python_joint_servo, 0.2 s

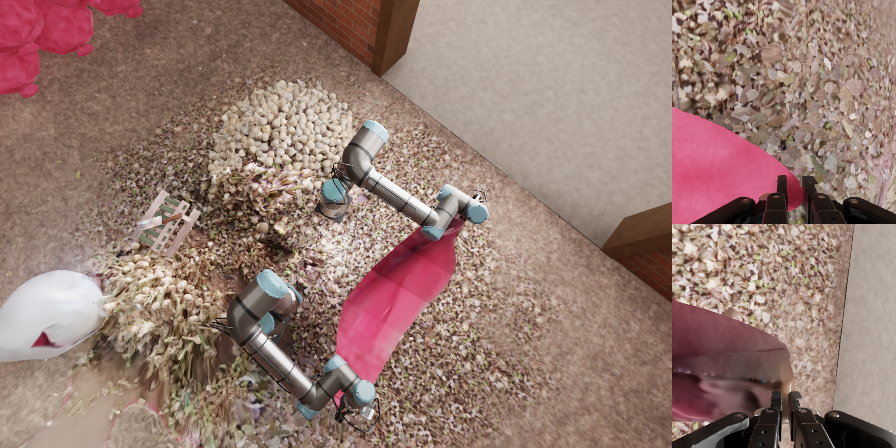R joints -98 -79 85 -95 -61 0, -596 -535 452, -6 -47 -88, -11 -87 48, 9. L joints -108 -93 108 -111 -117 -192, -463 486 400, 6 46 -89, 12 88 46, 16. Camera -276 161 1927, 12 -23 -97, -89 -46 0
right.servo_j([-1.703, -1.384, 1.475, -1.653, -1.072, -0.002])
right.gripper.move(0.009)
left.servo_j([-1.882, -1.617, 1.881, -1.933, -2.041, -3.344])
left.gripper.move(0.016)

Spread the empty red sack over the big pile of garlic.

right.servo_j([-1.718, -1.395, 1.446, -1.622, -1.057, 0.005])
right.gripper.move(0.000)
left.servo_j([-1.850, -1.651, 1.899, -1.896, -2.060, -3.287])
left.gripper.move(0.000)
